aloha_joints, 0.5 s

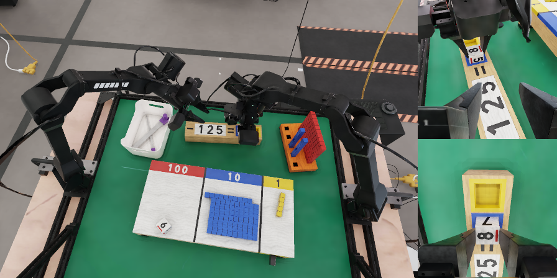R joints -32 128 107 -64 -4 -36, 236 -73 67, 0 12 -99, -100 -5 0, 30. L joints 47 106 71 -17 47 45, 231 66 136, -22 -82 -54, -97 26 0, 36. Camera -198 21 824, 45 3 -89, 9 -100 2
[0.815, 1.858, 1.232, -0.302, 0.828, 0.783, 0.45, -0.560, 2.230, 1.863, -1.113, -0.071, -0.624, 0.37]

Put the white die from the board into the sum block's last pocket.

[0.815, 1.858, 1.233, -0.302, 0.828, 0.783, 0.45, -0.561, 2.229, 1.866, -1.118, -0.071, -0.624, 0.55]
